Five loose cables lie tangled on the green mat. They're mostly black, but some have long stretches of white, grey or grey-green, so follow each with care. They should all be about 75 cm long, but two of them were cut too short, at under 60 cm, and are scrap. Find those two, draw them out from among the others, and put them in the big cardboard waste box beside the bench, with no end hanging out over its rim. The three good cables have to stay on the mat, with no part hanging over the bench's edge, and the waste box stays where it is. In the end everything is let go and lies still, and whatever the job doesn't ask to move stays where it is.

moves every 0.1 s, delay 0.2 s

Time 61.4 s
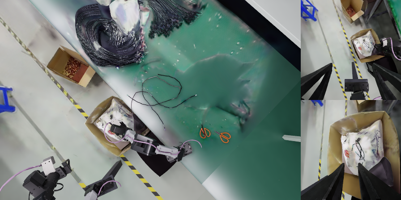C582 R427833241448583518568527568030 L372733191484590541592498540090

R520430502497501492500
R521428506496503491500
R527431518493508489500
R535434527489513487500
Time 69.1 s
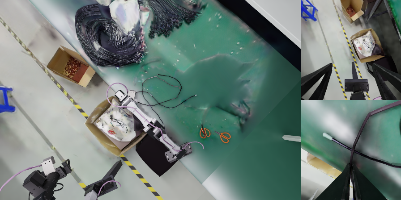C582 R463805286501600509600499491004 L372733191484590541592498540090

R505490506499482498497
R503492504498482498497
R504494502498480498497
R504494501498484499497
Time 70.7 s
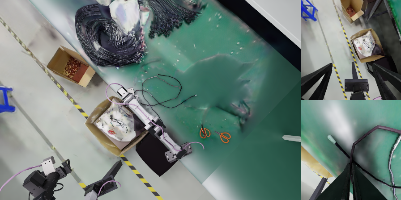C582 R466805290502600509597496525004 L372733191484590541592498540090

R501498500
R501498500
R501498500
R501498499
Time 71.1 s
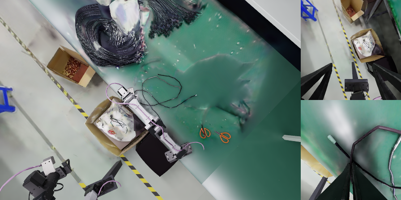C582 R466805290501600508597497525004 L372733191484590541592498540090

hold
R499499499
R499499499
hold
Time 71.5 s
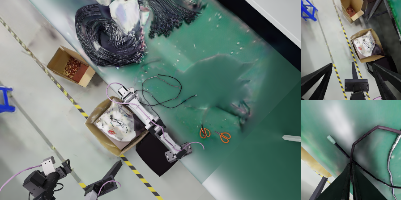C582 R467805291501600508597497525004 L372733191484590541592498540090

R498499500
R497499500
R497499501
R497499501501500501514
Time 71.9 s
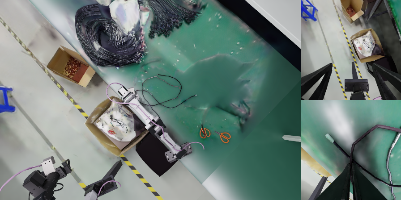C582 R467805290502600508597496525004 L372733191484590541592498540090

R497499501501500501513
R498499501501500501510
hold
hold
hold
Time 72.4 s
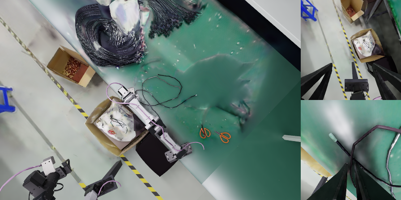C582 R467804290502600508597496525015 L372733191484590541592498540090

R500490499
R501481498
R504458496
R506436494
R515419488504498504540
R525409480506497506540
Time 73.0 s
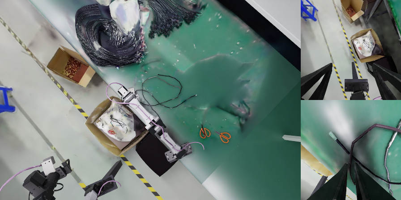C582 R468802290503600507597495525015 L372733191484590541592498540090

R537410471509495508540
R542419470512493510535
R545432470513491511525
R542438474515490513508
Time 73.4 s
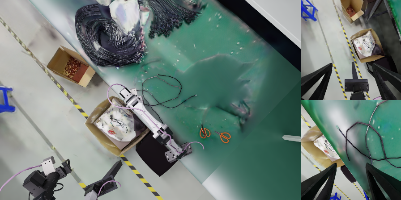C582 R476777283498599512596498527073 L372733191484590541592498540090

R536443478515490513500
R531447479514490513500
R524455482512491511500
R519463483510491510500
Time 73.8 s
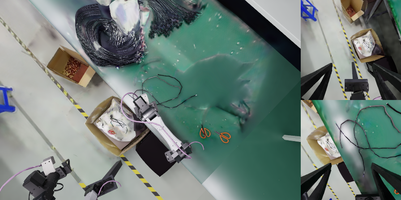C582 R492758273489596524594503533089 L372733191484590541592498540090

R513474486507492507500
R508480489505493506500
R502488493503495505500
R499493495502496504500
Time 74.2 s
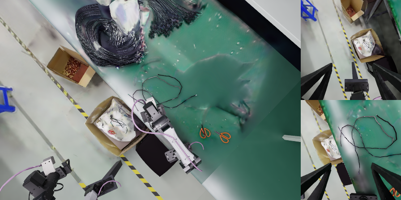C582 R500747268481592533592505538089 L372733191484590541592498540090

R498496496501497503500
R497495496501497504500
R497494497501497504500
R497494497501498504500
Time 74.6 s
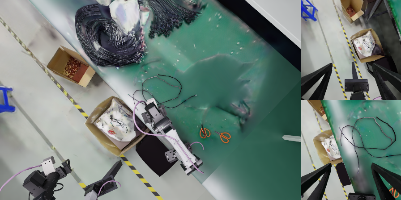C582 R501746267480592534591506540089 L372733191484590541592498540090

R498494498502498503500
R498495499502499502500
R498497500
R498499501
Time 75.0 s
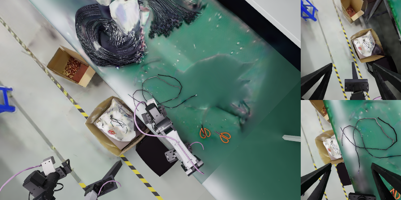C582 R501745266477591534591507542089 L372733191484590541592498540090

hold
hold
hold
hold
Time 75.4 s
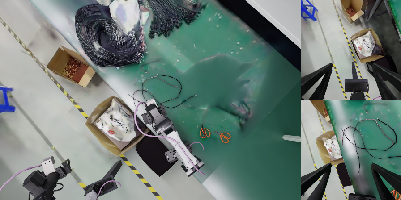C582 R501744266476591535590508542089 L372733191484590541592498540090

R491505499499498500460
R482509497499496500460
R462518493499492500460
R444528489498489500460
R432535488498488500467
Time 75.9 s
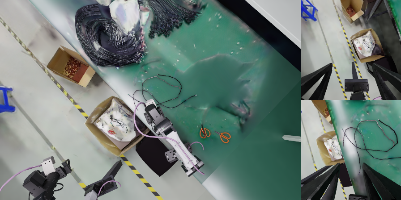C582 R498744266474590535589508545045 L372733191484590541592498540090

R427537489499488501487
R425535490500489502500
R424534491501489502500
R423534493502489503500
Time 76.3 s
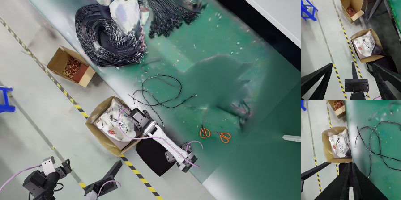C582 R477755260470591527580509560006 L372733191484590541592498540090

R422532495504489505500
R427537497504490506500
R431545497504490506500
R440555499504491505500
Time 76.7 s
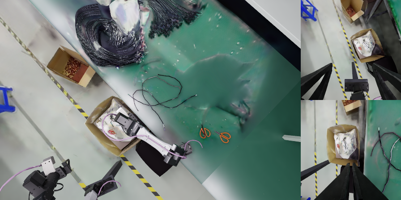C582 R454769255466592521570509571006 L372733191484590541592498540090

R446562500504491506500
R457568502504493506500
R466574503504495506500
R478582503503496504500
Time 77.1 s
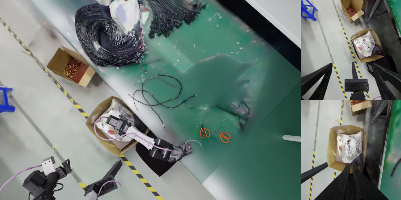C582 R438788253462590520563509577006 L372733191484590541592498540090

R484585504503497504500
R488584504503498504500
R489582505503499505500
R489581506503499505500
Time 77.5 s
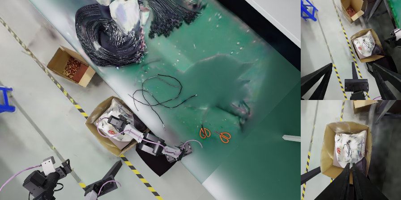C582 R433814254460590520560509579006 L372733191484590541592498540090

R491582507503499505500
R492583507503500504500
R489580508503500505500
R487574510503500506500
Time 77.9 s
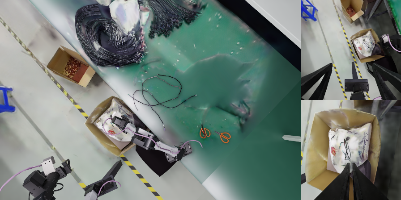C582 R434842254460589520559508580006 L372733191484590541592498540090

R489572510503500506500
R492563508503500505500
R496556507502500503500
R498542505
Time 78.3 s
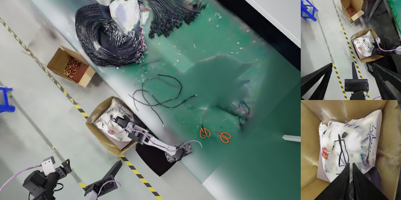C582 R431867255457588522559509580006 L372733191484590541592498540090

R498531504
R496520500
R495514495500500501500
R490513486499499501500
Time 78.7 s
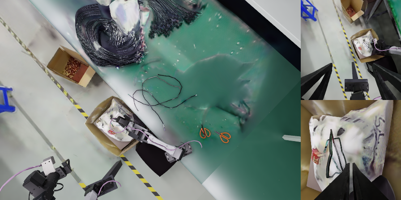C582 R430879256456587523559509580006 L372733191484590541592498540090

R486515480497500501500
R481518471496499500500
R481520465494500499500
R484521464494500498500
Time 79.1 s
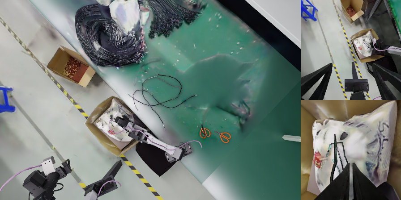C582 R425879255452585523557510581006 L372733191484590541592498540090

R487523466493501497500
R489523469493502496500
R491524470493502496500
R497522474494502496500
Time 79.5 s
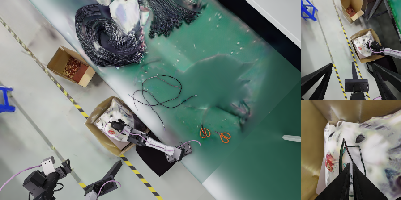C582 R414881246449584519555514583006 L372733191484590541592498540090

R502522478494502495500
R508520485495502495500
R511519491496502495500
R513517494497502495500
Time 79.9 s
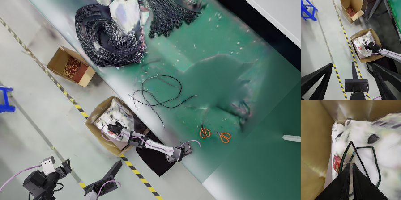C582 R409882240448584516554518582006 L372733191484590541592498540090

R511516494498502496500
R510515495498501497500
R509515495498501497500
R509513495498501497500
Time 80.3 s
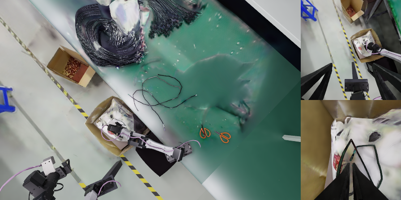C582 R409883239449585516555518582006 L372733191484590541592498540090

R507509496
R502503497
R498499499
R498498500
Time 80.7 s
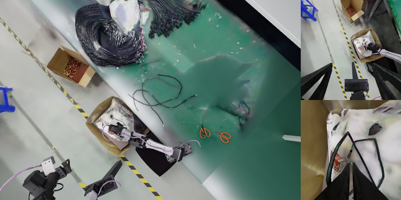C582 R412887238452587515557518581006 L372733191484590541592498540090

R499498500
hold
hold
R498500498500500500540
R497501495500500500540
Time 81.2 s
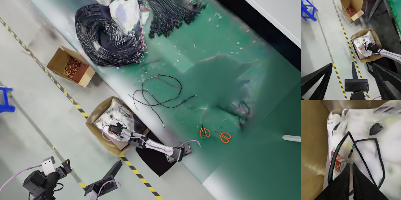C582 R412887238452587515557518581006 L372733191484590541592498540090

R496501492500500500540
R496503490501500500540
R498506489500500500535
R499507490500501499516
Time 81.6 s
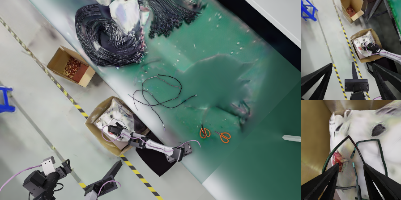C582 R410886236451586514556518581064 L372733191484590541592498540090

R500507492
R500505494
R500504497
R500503499
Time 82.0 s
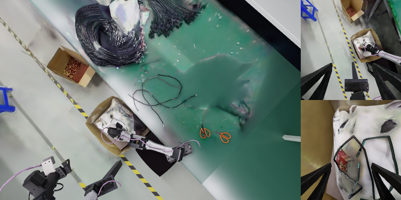C582 R409888232451586513555520581089 L372733191484590541592498540090

R503493501
R506484502
R509461502
R496428505503501504500
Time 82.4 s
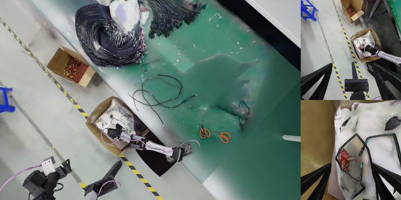C582 R411890230453587512556519581089 L372733191484590541592498540090

R480398509504501510500
R470384512505501514500
R475387511504500513500
R489398508503500509500
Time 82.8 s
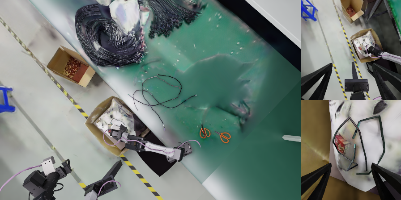C582 R422882227462592510558515580089 L372733191484590541592498540090

R501408505502500505500
R507413503501500503500
R509418503
R509422503
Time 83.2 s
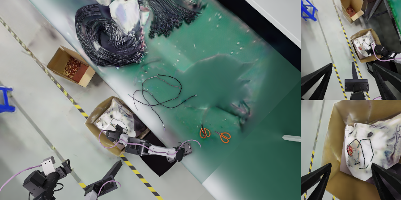C582 R417847228453587512556519581089 L372733191484590541592498540090

R509434502
R511445501
R511460501
R511470502
